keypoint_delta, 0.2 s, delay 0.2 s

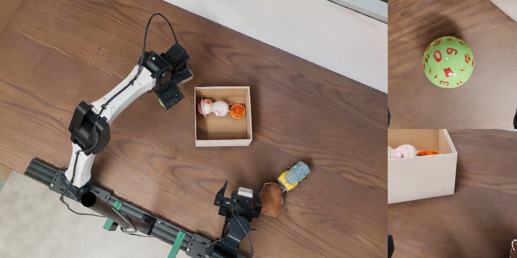R 144 1300 143, 24 39 89, 97 -3 -25, 91. L -92 1298 455, 5 100 5, 58 1 -81, 90. Camera 1428, 0 97 25, 100 0 0

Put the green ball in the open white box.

R500500500500500500500500500 L500525502509500507483499497
